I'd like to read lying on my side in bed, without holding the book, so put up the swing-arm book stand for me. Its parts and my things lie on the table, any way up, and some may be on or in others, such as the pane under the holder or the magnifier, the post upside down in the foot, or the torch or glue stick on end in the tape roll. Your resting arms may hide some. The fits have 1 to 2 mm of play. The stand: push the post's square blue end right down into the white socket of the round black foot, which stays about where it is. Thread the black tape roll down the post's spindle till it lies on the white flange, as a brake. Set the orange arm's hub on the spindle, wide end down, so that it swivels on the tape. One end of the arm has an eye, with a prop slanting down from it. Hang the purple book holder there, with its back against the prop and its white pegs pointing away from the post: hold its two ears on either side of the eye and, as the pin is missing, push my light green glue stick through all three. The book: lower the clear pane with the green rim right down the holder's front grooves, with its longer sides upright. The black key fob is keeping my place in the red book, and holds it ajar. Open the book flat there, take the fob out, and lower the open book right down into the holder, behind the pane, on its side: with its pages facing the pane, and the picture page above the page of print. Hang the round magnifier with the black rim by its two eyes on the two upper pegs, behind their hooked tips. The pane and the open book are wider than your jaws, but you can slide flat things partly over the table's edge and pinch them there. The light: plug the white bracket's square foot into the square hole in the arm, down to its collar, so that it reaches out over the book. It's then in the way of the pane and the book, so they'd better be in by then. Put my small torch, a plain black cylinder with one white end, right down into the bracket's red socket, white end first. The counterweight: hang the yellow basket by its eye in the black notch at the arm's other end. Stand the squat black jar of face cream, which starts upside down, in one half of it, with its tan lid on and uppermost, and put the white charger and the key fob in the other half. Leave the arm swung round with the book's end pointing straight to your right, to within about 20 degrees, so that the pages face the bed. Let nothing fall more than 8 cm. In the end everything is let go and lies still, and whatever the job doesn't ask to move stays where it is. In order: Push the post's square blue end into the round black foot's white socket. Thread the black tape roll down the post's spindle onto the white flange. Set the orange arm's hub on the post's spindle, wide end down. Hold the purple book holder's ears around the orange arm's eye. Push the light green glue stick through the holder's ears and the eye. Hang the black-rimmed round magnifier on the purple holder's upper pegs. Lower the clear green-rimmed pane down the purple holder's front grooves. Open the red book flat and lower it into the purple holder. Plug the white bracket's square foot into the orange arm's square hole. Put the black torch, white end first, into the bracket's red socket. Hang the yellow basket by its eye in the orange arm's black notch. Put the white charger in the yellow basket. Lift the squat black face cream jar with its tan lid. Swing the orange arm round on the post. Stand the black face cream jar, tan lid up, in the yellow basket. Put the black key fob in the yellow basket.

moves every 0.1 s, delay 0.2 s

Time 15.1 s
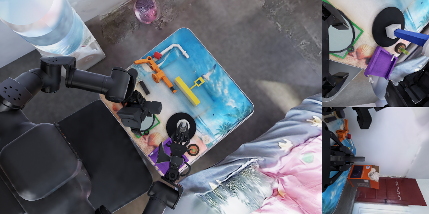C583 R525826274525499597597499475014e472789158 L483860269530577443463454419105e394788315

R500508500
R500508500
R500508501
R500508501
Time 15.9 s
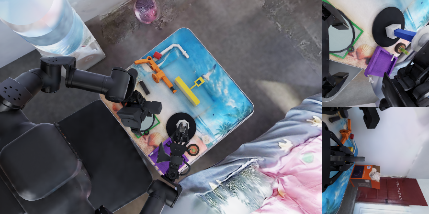C583 R525831274525498597597499475014e471791163 L483860269530577443463454419105e394788315

R500505500
R500506500
R500504501
R500502501
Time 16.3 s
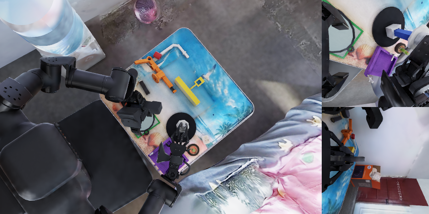C583 R525834274525498597597499475014e471792164 L483860269530577443463454419105e394788315

R499502500
R499502500
R499502500
R499502500
R499502500
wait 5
R500501500499500501519
R500501500499500501519
R499501499500499500516
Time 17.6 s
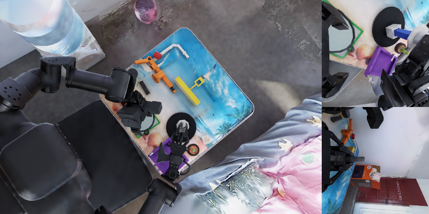C583 R525834274526499597597499474015e471792165 L483860269530577443463454419105e394788315

R501500498500500500505
R502500499
hold
hold
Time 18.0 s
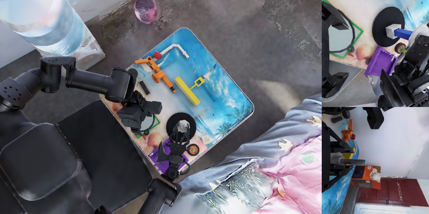C583 R524834274525499597597500475031e471792165 L483860269530577443463454419105e394788315

R499500490
R497500483
R497500486
R497500488
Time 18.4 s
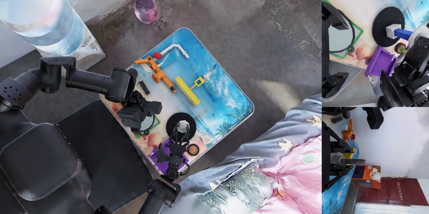C583 R524834271525499597597500475031e471792163 L483860269530577443463454419105e394788315

R498500488
R498500488
R499497491
R499496492
